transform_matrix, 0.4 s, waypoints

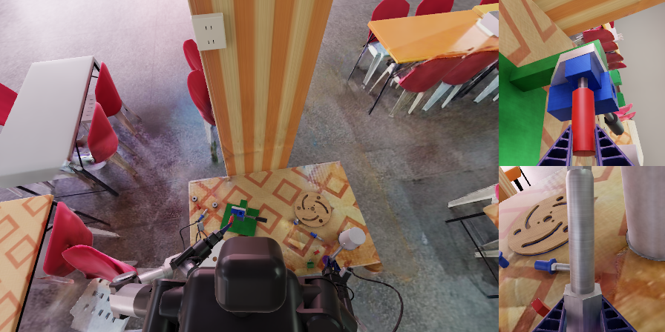R 172 -423 84, 92 -13 -38, -25 -92 -31, 27. L 331 93 152, 75 -64 -18, -9 -37 93, 20. Camera 37 -32 1314, 48 2 -88, 0 -100 -2
right matrix: 0.308 -0.253 0.917 0.172 -0.377 -0.917 -0.127 -0.423 0.873 -0.307 -0.378 0.084; gripper: 0.027
left matrix: 0.658 -0.093 0.748 0.331 0.675 -0.367 -0.639 0.093 0.334 0.925 -0.179 0.152; gripper: 0.020

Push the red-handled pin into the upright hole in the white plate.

right matrix: 0.307 -0.254 0.917 0.171 -0.376 -0.918 -0.128 -0.423 0.874 -0.306 -0.377 0.084; gripper: 0.000
left matrix: 0.658 -0.091 0.747 0.331 0.675 -0.368 -0.639 0.093 0.333 0.925 -0.181 0.150; gripper: 0.000
